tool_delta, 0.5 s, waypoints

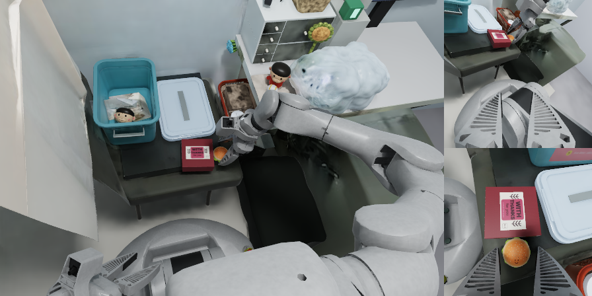R 132 953 478, -30 95 5, -2 -6 100, 73. L -76 791 94, 55 69 47, 83 -40 -39, 61. Camera 982, 12 88 46, 99 -14 0

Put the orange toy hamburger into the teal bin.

R500497506500500500488 L499501500500500500501
